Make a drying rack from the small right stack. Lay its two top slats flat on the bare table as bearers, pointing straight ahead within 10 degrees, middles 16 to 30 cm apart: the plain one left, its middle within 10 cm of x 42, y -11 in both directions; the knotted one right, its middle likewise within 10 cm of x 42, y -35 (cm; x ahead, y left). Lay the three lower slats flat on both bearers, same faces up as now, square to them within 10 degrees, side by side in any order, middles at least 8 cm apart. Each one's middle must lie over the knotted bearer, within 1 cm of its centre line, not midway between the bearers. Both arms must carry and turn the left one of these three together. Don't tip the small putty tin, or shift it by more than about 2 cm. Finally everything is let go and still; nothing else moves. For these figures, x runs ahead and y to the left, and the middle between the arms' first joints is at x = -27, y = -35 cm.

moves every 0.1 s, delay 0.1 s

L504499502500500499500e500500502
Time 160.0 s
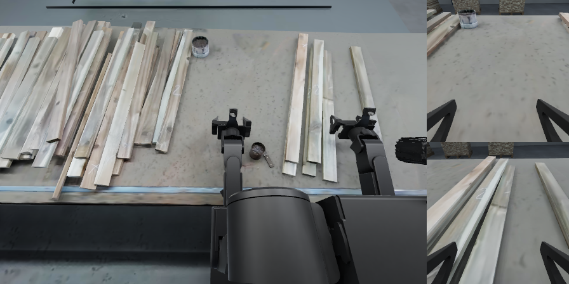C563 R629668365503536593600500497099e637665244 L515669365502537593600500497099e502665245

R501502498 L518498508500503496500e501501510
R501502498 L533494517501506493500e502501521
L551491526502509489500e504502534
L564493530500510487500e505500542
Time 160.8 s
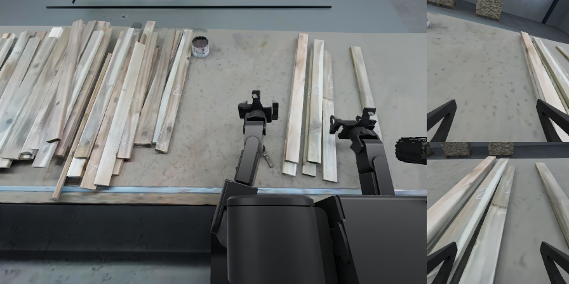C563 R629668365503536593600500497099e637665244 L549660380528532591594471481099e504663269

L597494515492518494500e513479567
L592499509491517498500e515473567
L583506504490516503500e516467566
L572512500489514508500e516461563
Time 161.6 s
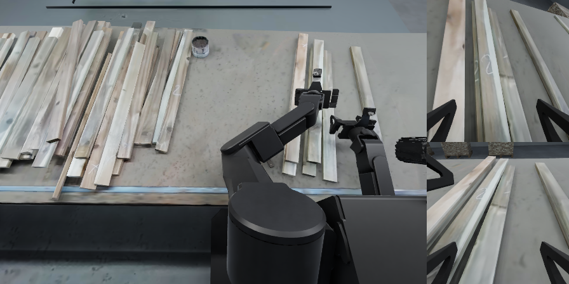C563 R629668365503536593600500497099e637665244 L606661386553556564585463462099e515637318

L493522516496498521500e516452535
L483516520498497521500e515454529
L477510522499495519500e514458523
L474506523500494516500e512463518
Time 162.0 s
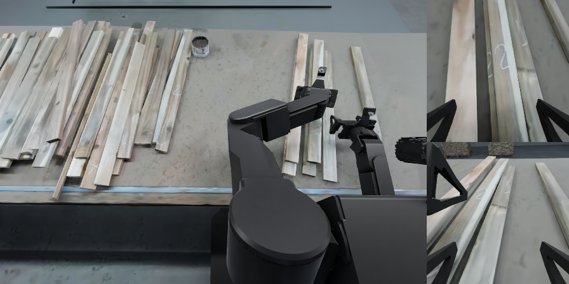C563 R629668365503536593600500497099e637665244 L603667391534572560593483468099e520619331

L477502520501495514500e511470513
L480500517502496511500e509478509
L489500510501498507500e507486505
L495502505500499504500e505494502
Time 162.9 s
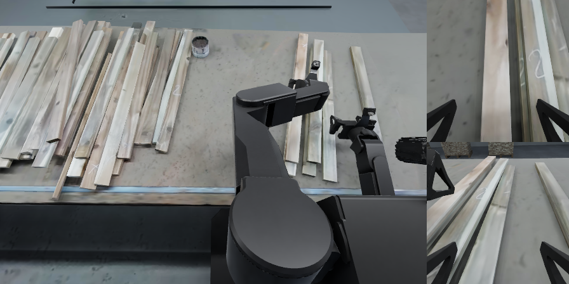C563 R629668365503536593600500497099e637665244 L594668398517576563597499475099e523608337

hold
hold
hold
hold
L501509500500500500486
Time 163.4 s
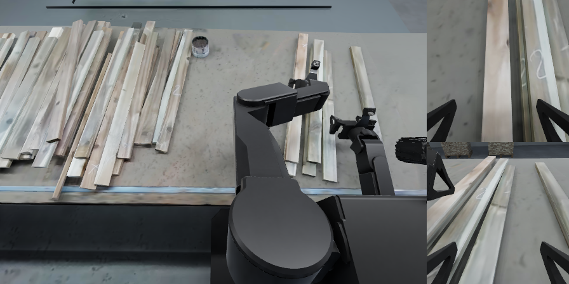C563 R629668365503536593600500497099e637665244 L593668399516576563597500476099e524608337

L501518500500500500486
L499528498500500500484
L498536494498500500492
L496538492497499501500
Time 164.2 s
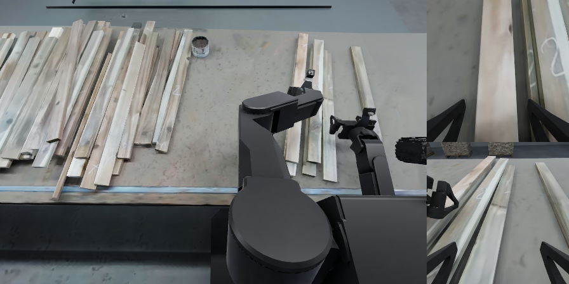C563 R629668365503536593600500497099e637665244 L594679400516576563597500476076e528613334

L499508495
L500508495499500500460
L499508495499500500460
L499507496499500500460
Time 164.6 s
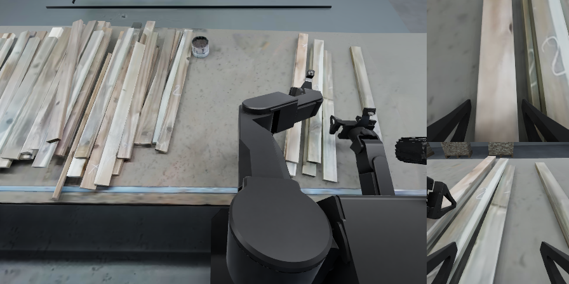C563 R629668365503536593600500497099e637665244 L594680400516576563597500476055e528613334

L499504497499500500460
L499504497499500500460
L499504498499500500460
L499490498
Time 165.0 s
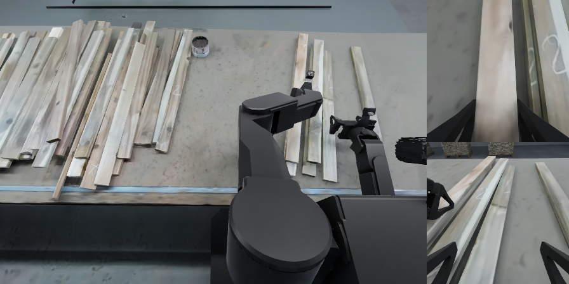C563 R629668365503536593600500497099e637665244 L594680399516576563597500476048e528613334

L499476498
R499498501498496499500 L500464498
R497497502496492497500 L501452502503503498490
R501493504497490495500 L504447504504503498490
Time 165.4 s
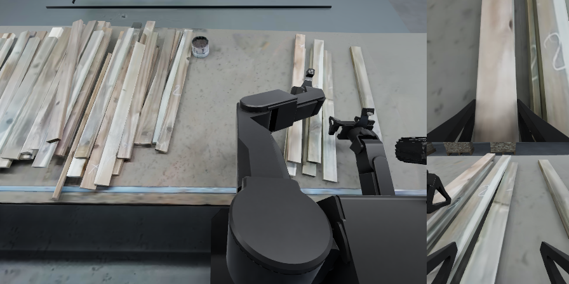C563 R628669365499539592600500501099e638665245 L591676398513579560598501478048e525611335

R501490506497489495500 L495455504504503497490
R499487508497488495500 L483465504504502497490
R498486508498489495500 L473475502502500498490
R500487507498490495500 L468481505
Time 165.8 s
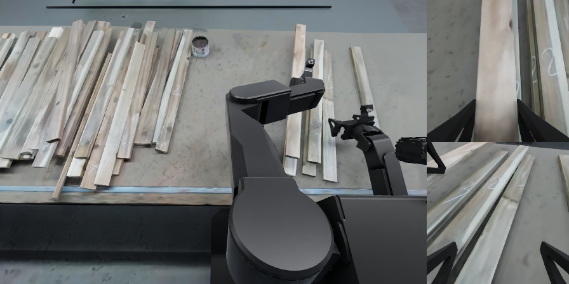C563 R627669365487546588599496516099e647662248 L585666399512578561598501478048e517605338

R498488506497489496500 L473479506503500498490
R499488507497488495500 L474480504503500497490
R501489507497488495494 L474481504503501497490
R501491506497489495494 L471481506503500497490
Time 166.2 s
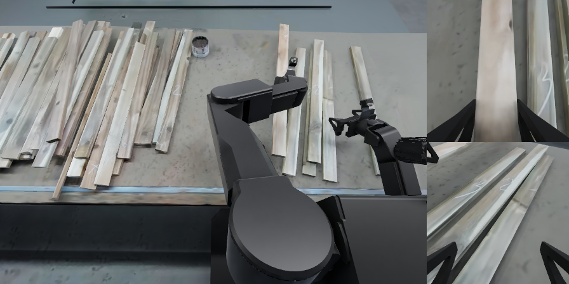C563 R625665366475552582594493533098e656659253 L570666400509579561598503482048e505604337

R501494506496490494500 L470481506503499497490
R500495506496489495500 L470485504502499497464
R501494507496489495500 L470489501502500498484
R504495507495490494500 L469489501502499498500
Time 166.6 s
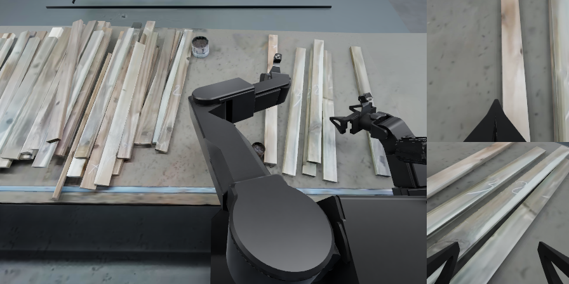C563 R623663367465558573587490549094e663655259 L555664403507577563599502486000e494603335

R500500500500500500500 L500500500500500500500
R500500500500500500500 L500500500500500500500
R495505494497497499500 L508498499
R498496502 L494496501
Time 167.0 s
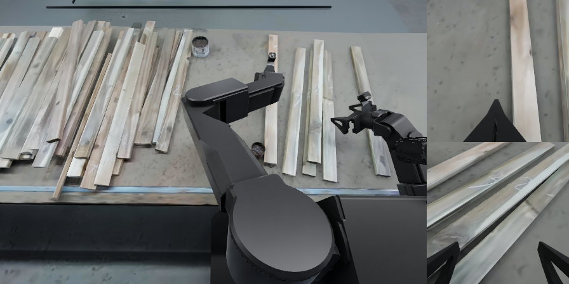C563 R623664366463562569584490554094e666653262 L552663404508577564599502486000e490602334

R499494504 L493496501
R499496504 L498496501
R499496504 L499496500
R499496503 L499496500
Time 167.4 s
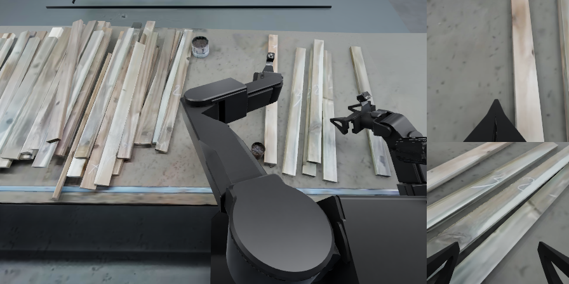C563 R623664366463562569583490554094e666653262 L550663404507577564599502487000e490602334

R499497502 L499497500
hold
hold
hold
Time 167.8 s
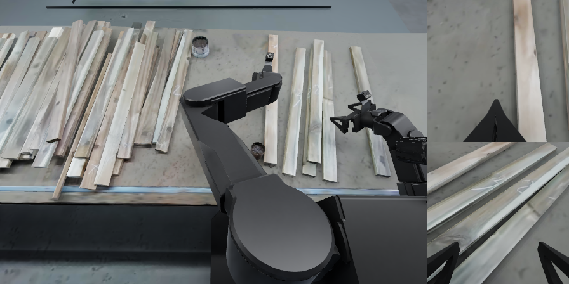C563 R622663367463562569583490554094e666653263 L549663404506577564599502487000e489602334

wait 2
L509502497500500499522
L517504495500501499522
L524504494501502499540
L531506492500502498526
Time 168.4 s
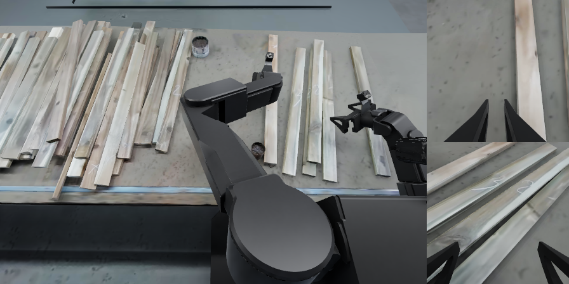C563 R622663367463562569583490554094e666653263 L550663404506576565599503488025e490603334

L529510491499502498537
L525510492500501499526
L520514494500500499526
L516517496499500499515
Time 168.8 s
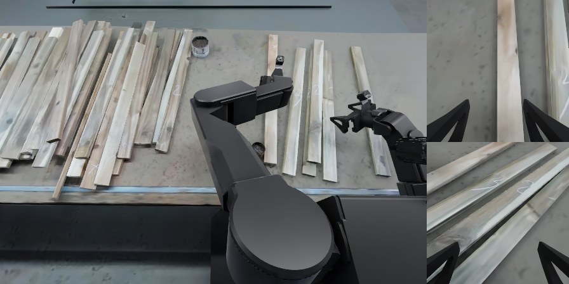C563 R622663367462562569583490554094e666653263 L560664401509575565599501485069e496605335

L508517498498499500508
L500515502
L499513503
L499515501
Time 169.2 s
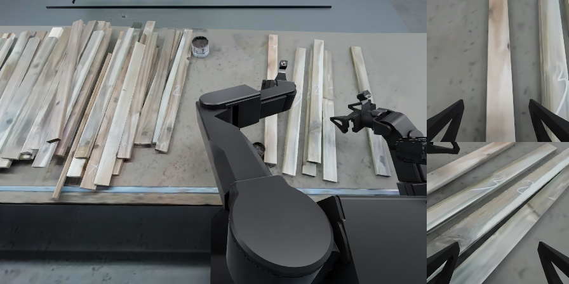C563 R622663367462562569583490554094e666653263 L563669400510576565599500485080e499608334

L501514500
L501512501
L500512502
L500513502
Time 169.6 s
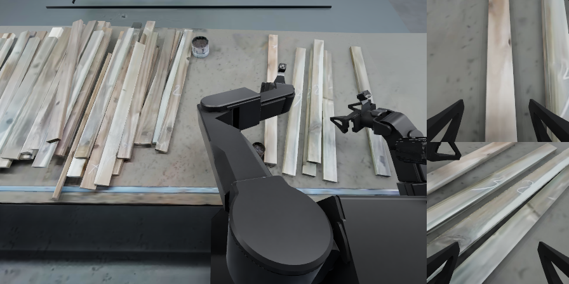C563 R622663367462562569583490554094e666653263 L564672400510576564599500485080e500610334

L500511501
L501507501
L501504502
L500503502
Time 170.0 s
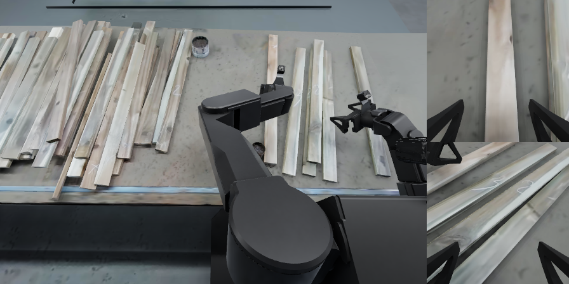C563 R622663367462562569583490554094e666653263 L563674400510576564599500485080e500611334

L500503502
L500503502
L501504500
L501503499
hold
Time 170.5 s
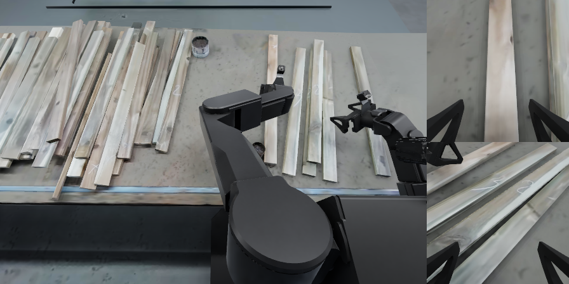C563 R622663367462562569583490554094e666653263 L564675400509576564599500486080e501611333

hold
hold
L505509500
L510517500
L508525497
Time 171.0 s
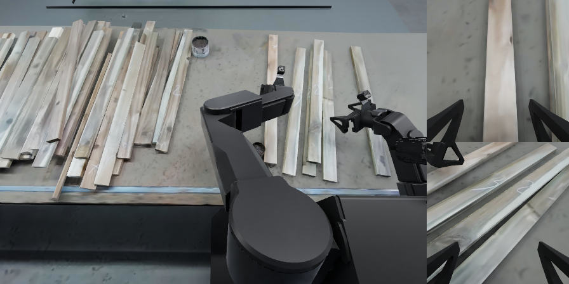C563 R622663367462562569583490554094e666653263 L565676401509576565599500486080e502613333

L502527498
L494516501500499501460
L494506502500498501460
L498498502500500500460
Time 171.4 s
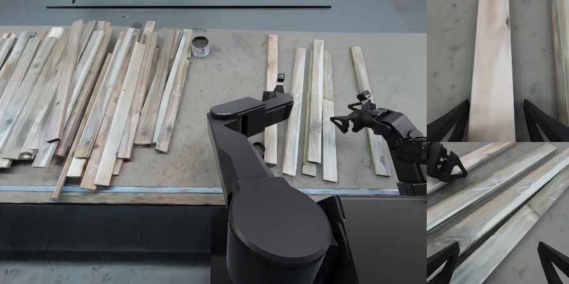C563 R622663367462562569583490554094e666653263 L566685400509576564599500486057e506617332

L500498501500500500460
L500498501501500500460
L500498501500500500460
L502485501
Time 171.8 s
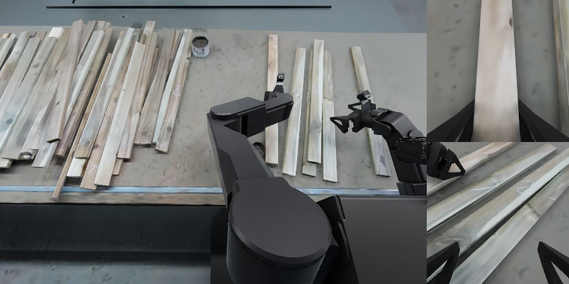C563 R622663367463562569583490554094e666653263 L566685400509576564599500486048e506617332

L503471501
R498498501498496499500 L505459501
R497497502496492498500 L511449503503503498490
R499495505496491497500 L513446504504504498490
